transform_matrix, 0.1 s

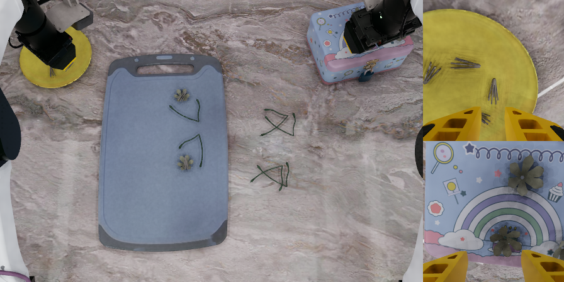R 495 -277 111, 20 8 -98, 41 -91 1, 44. L 497 311 47, 7 -7 -100, -65 -76 1, 19. Camera -1 -10 871, 36 2 -93, 1 -100 -2
right matrix: 0.890 0.408 0.205 0.495 0.399 -0.913 0.083 -0.277 0.221 0.008 -0.975 0.111; gripper: 0.044
left matrix: 0.758 -0.649 0.070 0.497 -0.645 -0.761 -0.069 0.311 0.098 0.007 -0.995 0.047; gripper: 0.019

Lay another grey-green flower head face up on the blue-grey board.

right matrix: 0.899 0.377 0.224 0.497 0.368 -0.926 0.084 -0.285 0.239 0.007 -0.971 0.117
left matrix: 0.758 -0.649 0.069 0.497 -0.645 -0.761 -0.070 0.311 0.098 0.008 -0.995 0.047
